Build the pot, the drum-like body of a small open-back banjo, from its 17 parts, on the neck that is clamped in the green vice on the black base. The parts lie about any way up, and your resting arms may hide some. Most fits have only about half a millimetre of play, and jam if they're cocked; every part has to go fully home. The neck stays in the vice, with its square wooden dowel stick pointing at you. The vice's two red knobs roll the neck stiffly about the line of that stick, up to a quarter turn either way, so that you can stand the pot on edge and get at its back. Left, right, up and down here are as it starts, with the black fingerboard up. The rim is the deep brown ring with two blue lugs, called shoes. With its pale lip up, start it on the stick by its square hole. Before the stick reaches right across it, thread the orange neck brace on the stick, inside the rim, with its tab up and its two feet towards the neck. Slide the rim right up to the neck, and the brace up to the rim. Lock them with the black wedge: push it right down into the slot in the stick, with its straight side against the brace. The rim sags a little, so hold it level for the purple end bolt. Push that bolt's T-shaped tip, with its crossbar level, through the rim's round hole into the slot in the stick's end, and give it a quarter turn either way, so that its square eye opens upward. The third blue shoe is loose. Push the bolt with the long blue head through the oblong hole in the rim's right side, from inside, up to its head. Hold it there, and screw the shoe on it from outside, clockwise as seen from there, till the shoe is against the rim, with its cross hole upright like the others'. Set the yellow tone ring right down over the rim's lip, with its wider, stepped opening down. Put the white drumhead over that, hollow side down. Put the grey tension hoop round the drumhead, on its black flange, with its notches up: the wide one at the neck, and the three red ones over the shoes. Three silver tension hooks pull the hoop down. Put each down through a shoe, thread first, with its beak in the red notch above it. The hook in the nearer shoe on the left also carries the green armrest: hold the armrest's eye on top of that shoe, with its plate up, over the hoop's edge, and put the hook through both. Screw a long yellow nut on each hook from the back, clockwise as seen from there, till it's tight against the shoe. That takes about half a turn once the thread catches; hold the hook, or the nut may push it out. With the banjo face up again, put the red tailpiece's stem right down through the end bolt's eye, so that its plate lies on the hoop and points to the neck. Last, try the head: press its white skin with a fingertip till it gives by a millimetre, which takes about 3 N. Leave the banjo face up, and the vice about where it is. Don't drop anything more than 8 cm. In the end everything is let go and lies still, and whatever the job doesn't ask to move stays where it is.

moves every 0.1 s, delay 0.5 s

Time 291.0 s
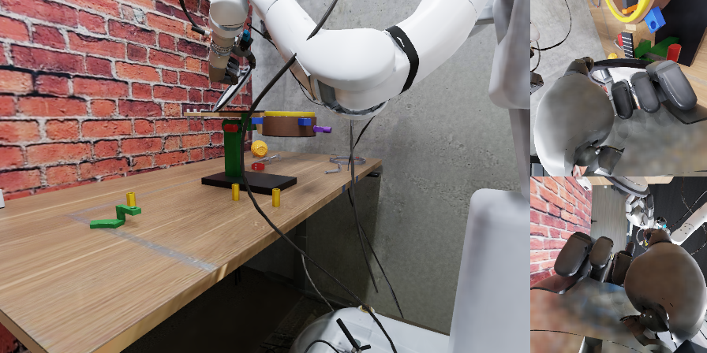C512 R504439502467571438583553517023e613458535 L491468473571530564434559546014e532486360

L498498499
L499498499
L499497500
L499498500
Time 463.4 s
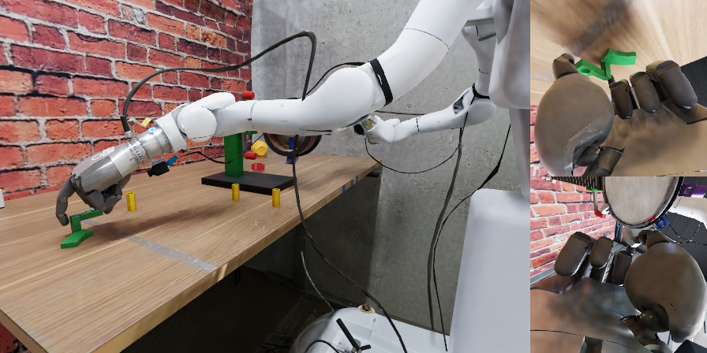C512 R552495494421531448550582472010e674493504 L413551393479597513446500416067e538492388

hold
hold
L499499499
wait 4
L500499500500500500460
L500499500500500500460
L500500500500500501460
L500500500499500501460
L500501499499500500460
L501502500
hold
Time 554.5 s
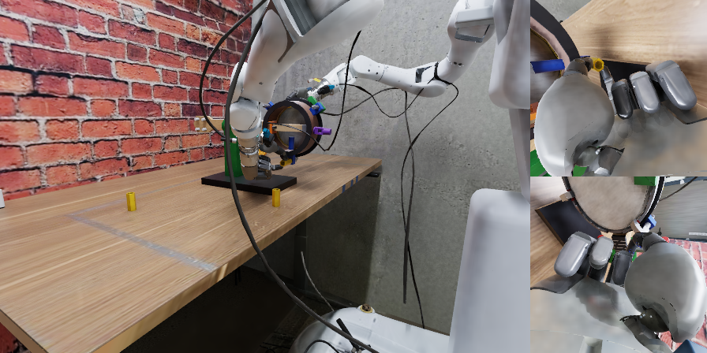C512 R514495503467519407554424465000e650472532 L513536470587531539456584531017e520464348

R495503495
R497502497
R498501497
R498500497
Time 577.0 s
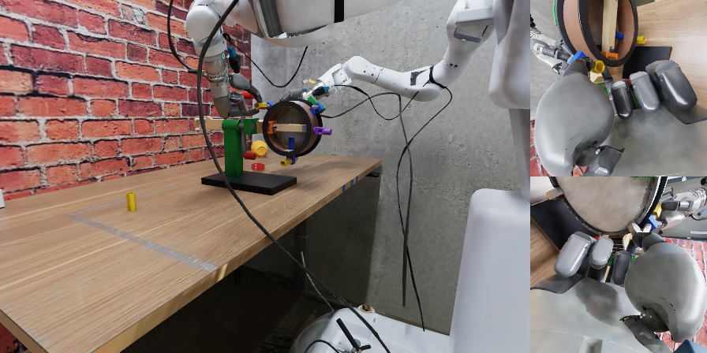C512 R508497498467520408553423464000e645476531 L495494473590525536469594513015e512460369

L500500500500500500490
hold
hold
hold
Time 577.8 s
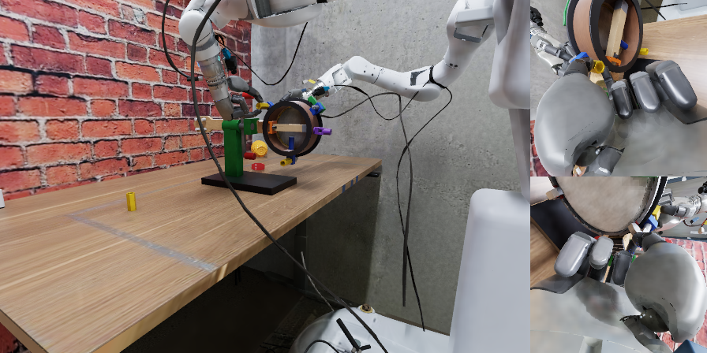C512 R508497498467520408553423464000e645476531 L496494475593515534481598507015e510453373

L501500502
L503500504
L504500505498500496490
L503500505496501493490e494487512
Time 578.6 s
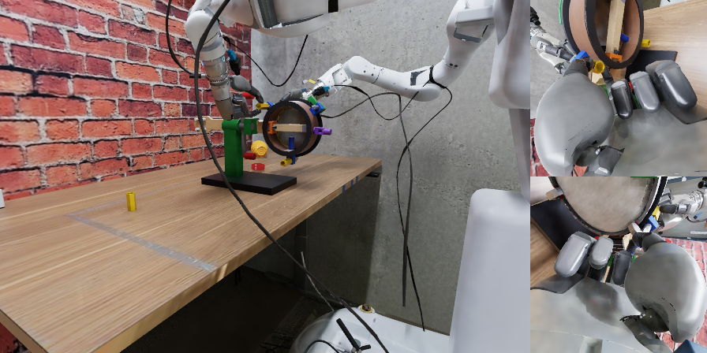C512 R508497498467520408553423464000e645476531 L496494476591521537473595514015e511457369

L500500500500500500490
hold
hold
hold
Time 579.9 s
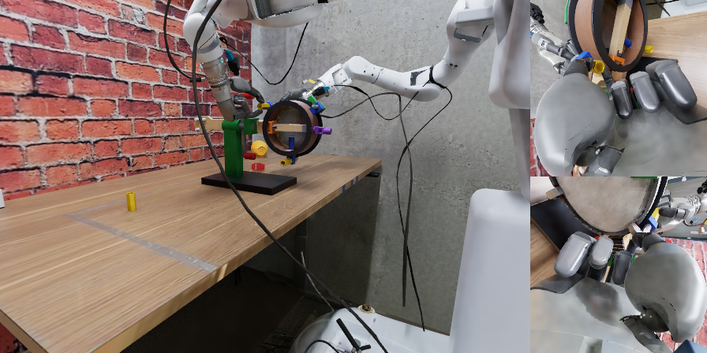C512 R508497498467520408553423464000e645476531 L497494477592517536479597510015e510454372

L502500499509500513490
L502500499509500513490
L502499499508500513490
L502499499508500512490
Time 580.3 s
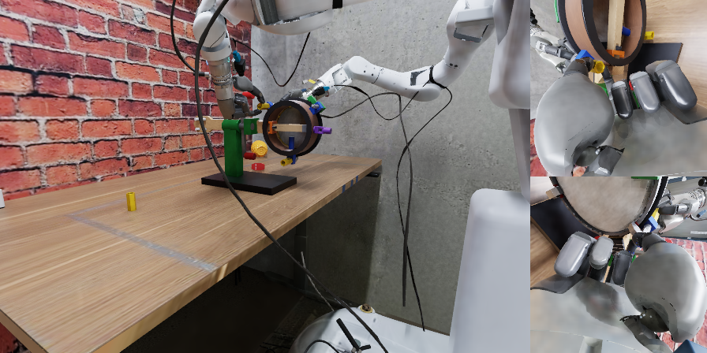C512 R508497498467520408553423464000e645476531 L497494477588528539463591519015e512458364

L502500500508499512490
L501500500509499513490
L502499499509500513490
L502499498508500513490
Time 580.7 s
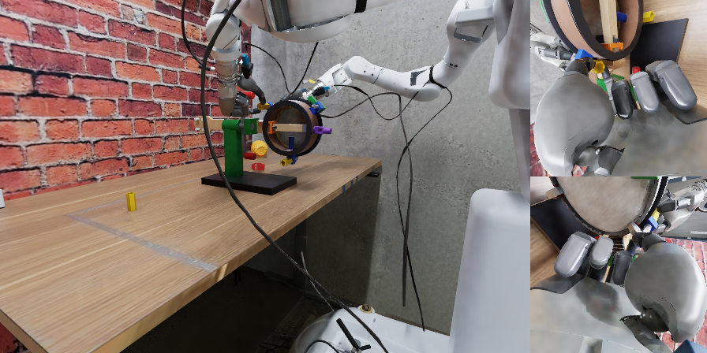C512 R508497498467520408553423464000e645476531 L497495477580541544445578530015e517463354

L502500499508500513490
L502500500508500513490
L502501499507500513490
L502500499508500513490
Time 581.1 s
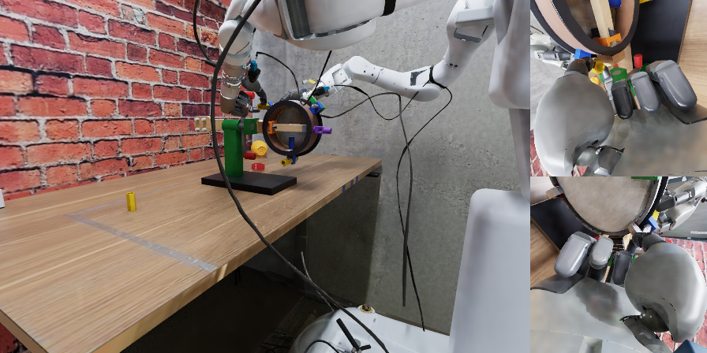C512 R508497498467520408553423464000e645476531 L497495477573548549433565536015e522466348

L502500499508500513490
L502501499508499513490
L503501499508499513490
L503501499508500512490
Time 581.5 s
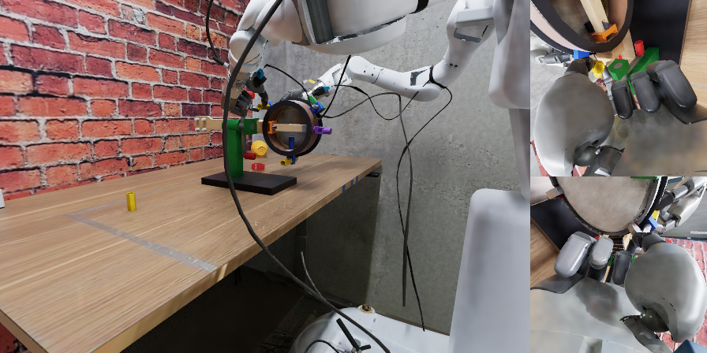C512 R508497498467520408553423464000e645476531 L497495477563555554422547542015e527468341

L502501499508500512490
L502503499508500512490
L502504500507500513490
L503505500507500513490
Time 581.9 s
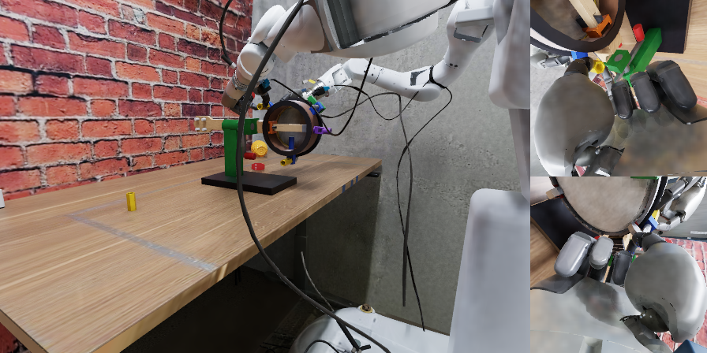C512 R508497498467520408553423464000e645476531 L497495477551560561415527545015e532470335

L503505500507500512490
L504505500508500511490
L503504500508500511490
L503505499508499511490
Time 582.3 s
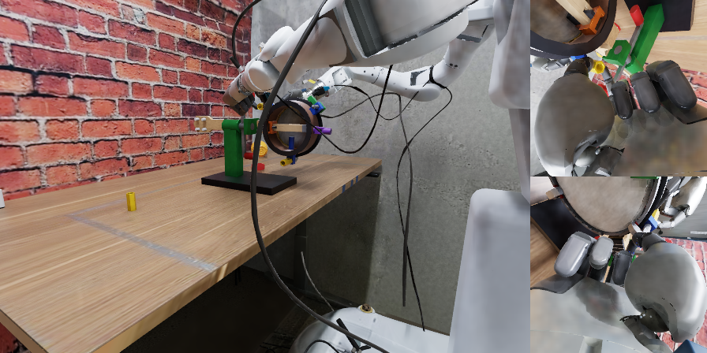C512 R508497498467520408553423464000e645476531 L498495477540561568412505547015e536472332

L504505499507500512490
L504505499507500512490
L503506500507500512490
L503508501507500511490
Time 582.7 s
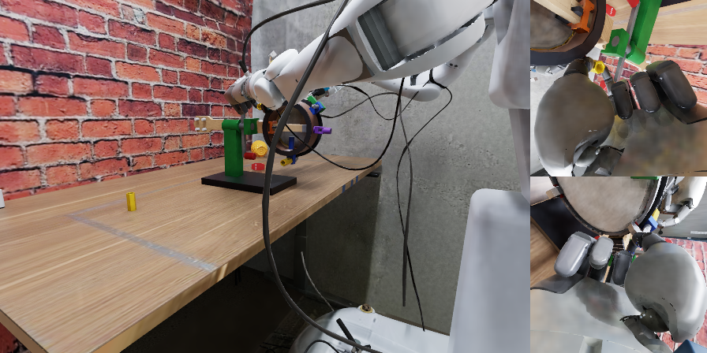C512 R508497498467520408553423464000e645476531 L497496477526559576413480545015e539475332

L503508502507500511490
L503507502507500512490
L504507501507500512490
L504507501507501511490
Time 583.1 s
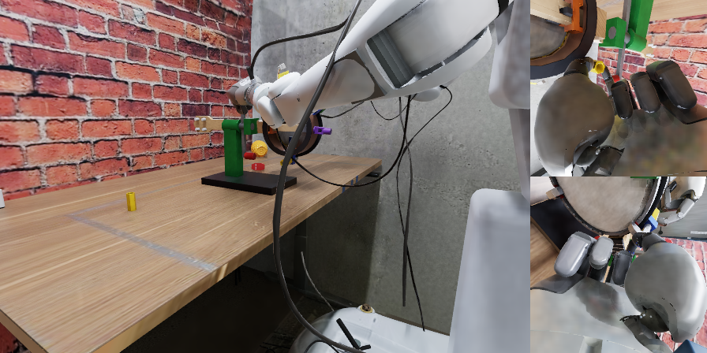C512 R508497498467520408553423464000e645476531 L498496477516555582418462542015e541479333

L503506501506501510490
L503506501504501508490
L503506501503500506490
L503506501502500505490
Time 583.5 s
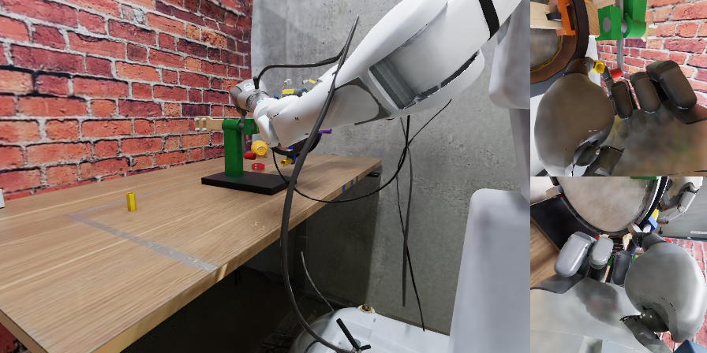C512 R508496498466520408553424464000e645476531 L498496478506547588426443535015e542483337

L504506501
L504506501e505505502
L504506501e506505501
L503506500
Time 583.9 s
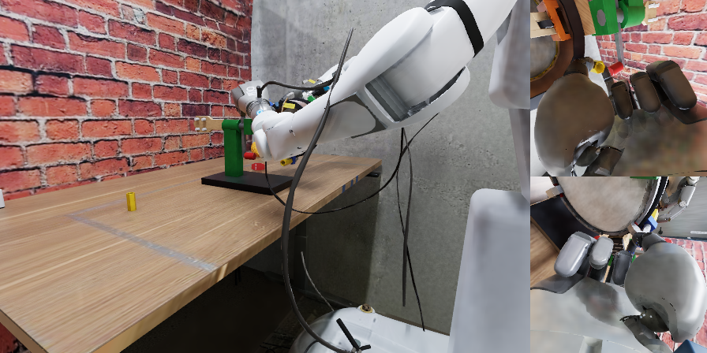C512 R508496498466520408553424464000e645475531 L497496478500539592435430529015e542487341

L504506500
L504506500
L504506500
L504505500
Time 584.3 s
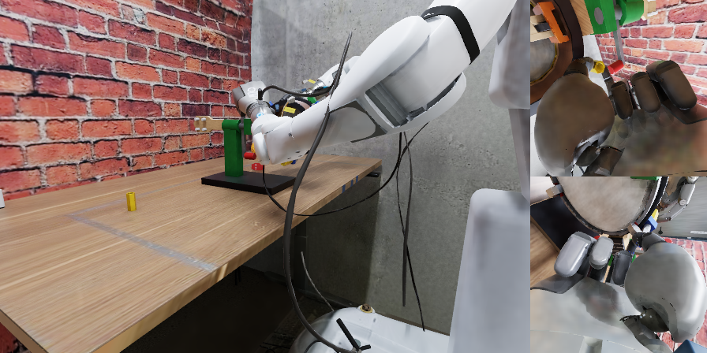C512 R508496499466520408553424464000e645475531 L497496478498537593437427527015e543488343

L504505500
L504506500
L503505499498501499514
L503504499498501499510
L503504498499501499514
L502504497499501500507
L501505494499501500508e507504498
L500505491499501500505e508504497
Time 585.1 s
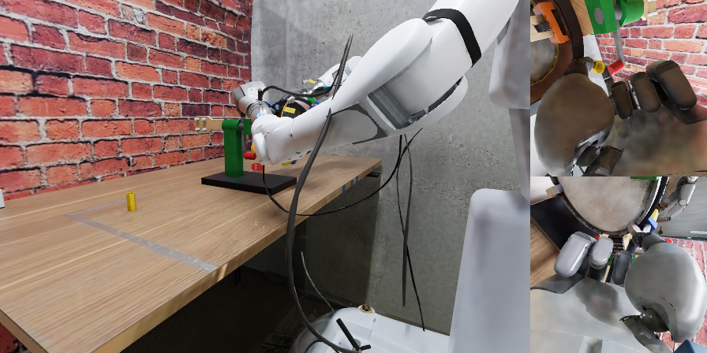C512 R508496499466520408553424464000e645475531 L497496478498537593437427528015e543488343

L497505490496500492509
L494503490491500486508
L496499491490501484500
L499498493490501484500
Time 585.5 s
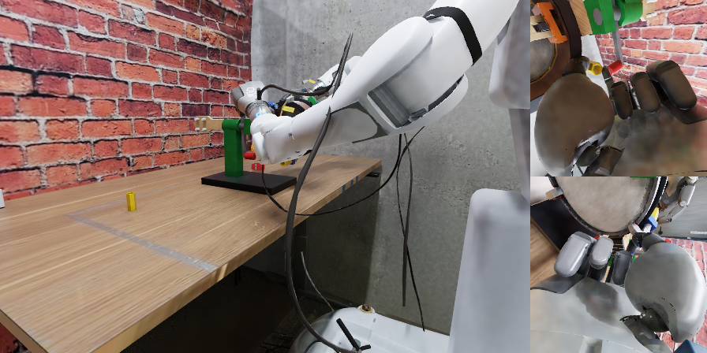C512 R508496498467520408553423464000e645476531 L497496477498538593437427528026e543488342

L500499495490501484500
L501499496490501485500
L501499497490501485500
L501499498490501484500
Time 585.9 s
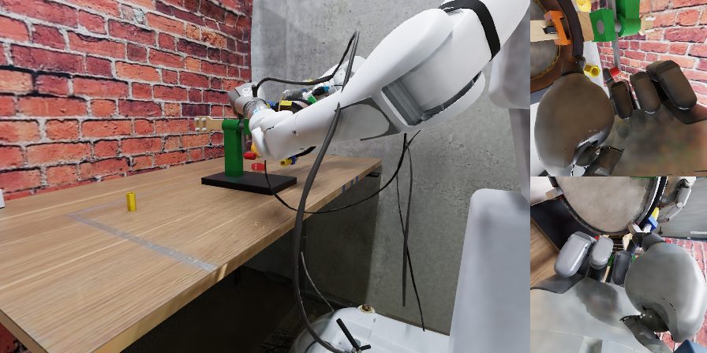C512 R508496498467520408553423464000e645476531 L496498474505545589428439535035e545487338

L501498499490501484500
L501498499490501485500
L500496500490501485500
L499495500490500485500
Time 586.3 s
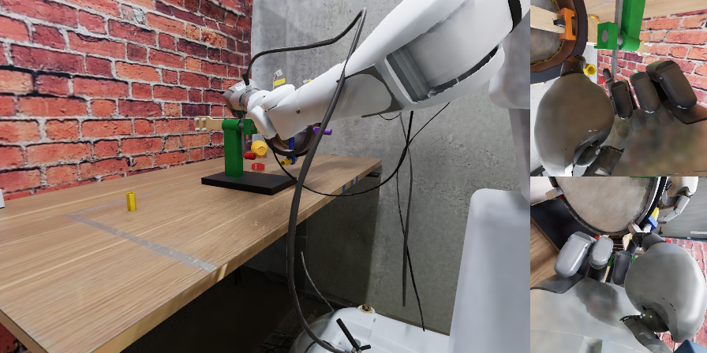C512 R508496498467520408553423464000e645476531 L495498473518555582417464543036e545481332

L499494500490500485500
L500495500490501485500
L499495500491501485500
L498494500491501485500
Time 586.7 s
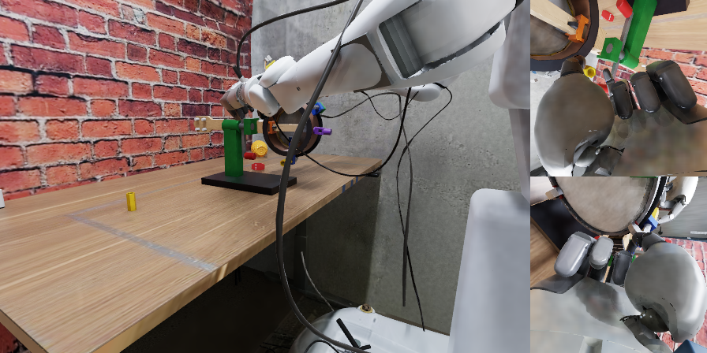C512 R508496498467520408553423464000e645476531 L496499472533560573412491547036e542476330

L497495500490501485500
L498495501490501485500
L498496501490500485500
L498496502491500485500
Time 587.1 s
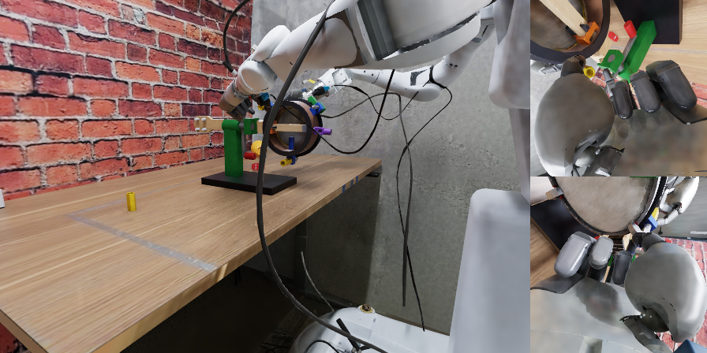C512 R508496498467520408553423464000e645476531 L496499472550560563415523547036e537472332

L497496501491501485500
L497497501490501484500
L497497501490500484500
L497497501490500484500
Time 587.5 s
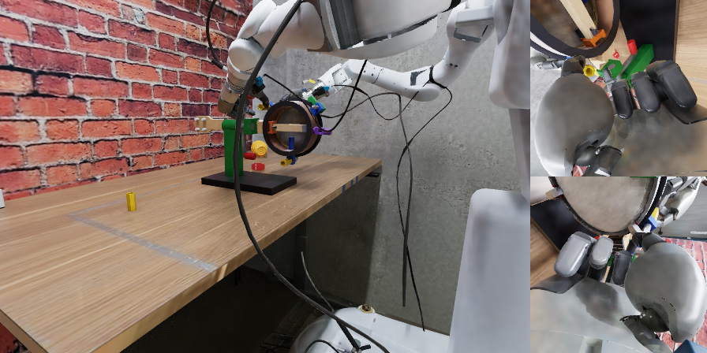C512 R508496498467520408553423464000e645476531 L496498472563556554422545543036e531470337

L497498501490500484500
L497498501490500484500
L498498502490501484500
L499498503490500484500
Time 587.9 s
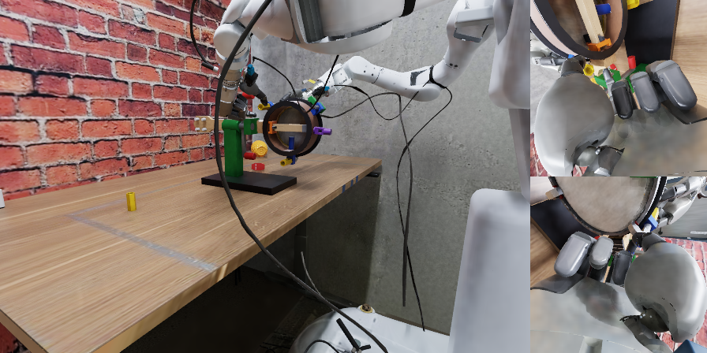C512 R508496498467520408553423464000e645476531 L496497472575547546436567536036e524467345

L498499504489500485500
L499499503489500484500
L498499502494500491500
L497501501498499498500
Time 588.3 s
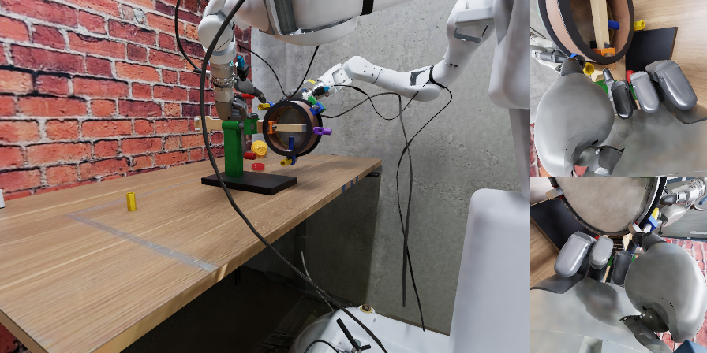C512 R508496498467520408553423464000e645476531 L496496472585534540454585526036e517462356

L498501499
L499501499
hold
hold
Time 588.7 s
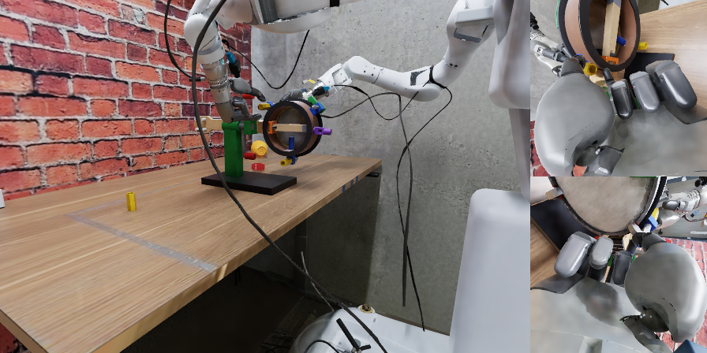C512 R508496498467520408553423464000e645476531 L497496474592519535474596514036e511457367

hold
L500500502501501499496
L500499505503501498500
L500499504
L501499504502501499500
L501499504502501499500
L502499504501501499491
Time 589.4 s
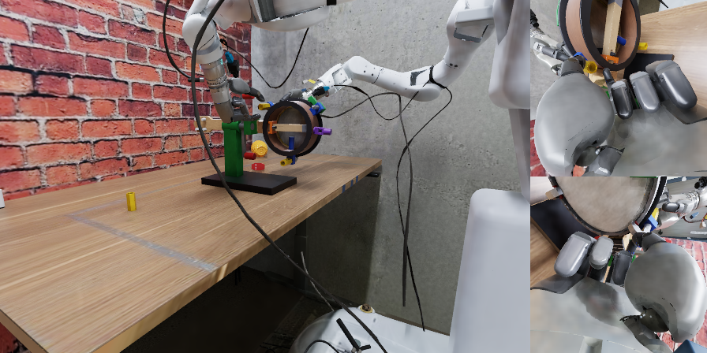C512 R508496498467520408553423464000e645476531 L496496474592519535475596513036e511456368

L502500503501500499491
L502500504
L502500504e498496500
L502500502e498495500
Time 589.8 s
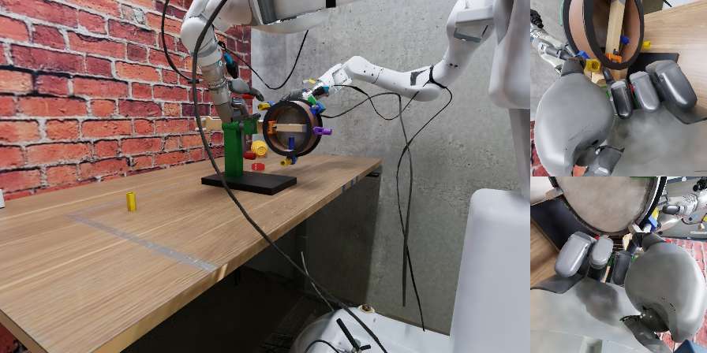C512 R508496498467520408553423464000e645476531 L496495476592516535477596517034e511456369

hold
hold
hold
hold
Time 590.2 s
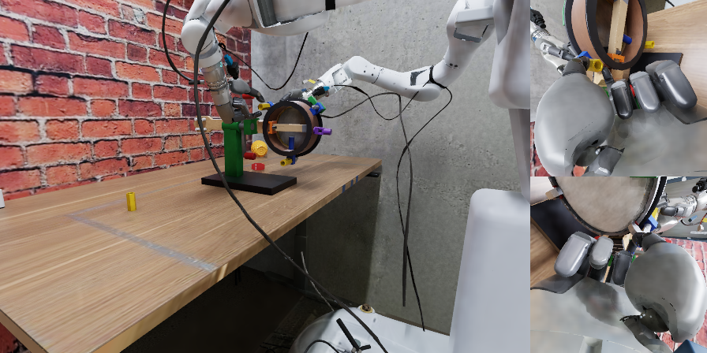C512 R508496498467520408553423464000e645476531 L497495477593515535478596518025e511457370

R499500499
hold
R499500498
R500500500
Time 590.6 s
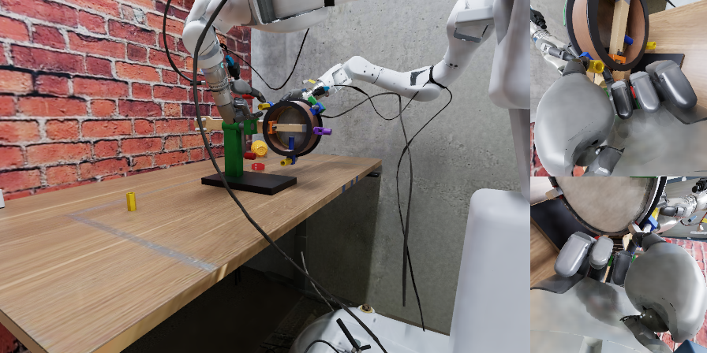C512 R508496498467520408553423464000e645476531 L497495477593515535478596518025e511456370

hold
hold
hold
L500500500500500500476
L500500500500500500476
L500500500500500500487
L500500500500500500487
L500499500500500500487
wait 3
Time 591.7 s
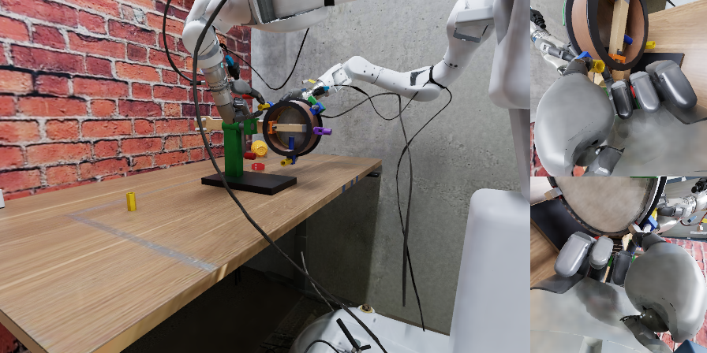C512 R508496498467520408553423464000e645476531 L497495477593515535478596518016e511456370

hold
L500500501
L501500502
L501500502
L501500502
L502500503
L502499503
L500500500
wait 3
L500500501501500503490
L501500501503500505490
L501500500505499508490
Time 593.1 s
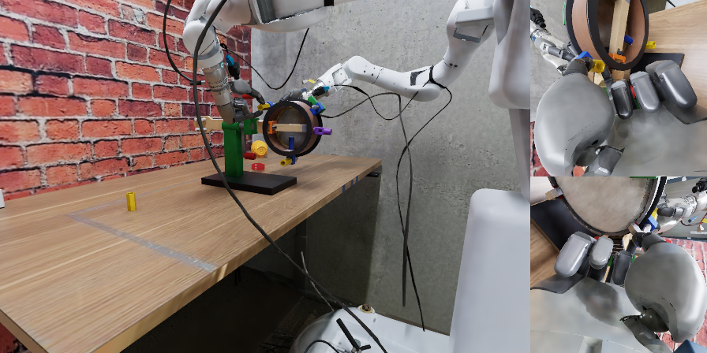C512 R508496498467520408553423464000e645476531 L497495478592515535478596517016e511456370

L501500500507499510490
L501500500508500512490
L501500500508500512490
L502500499508500513490
L502500499508500513490
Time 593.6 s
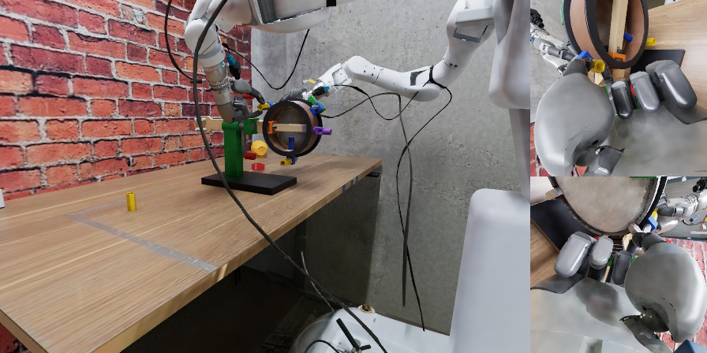C512 R508496498467520408553423464000e645476531 L497495478591519536473594520016e511457367

L502500500508499513490
L502500500508499512490
L502500500508500512490
L502500499508500513490
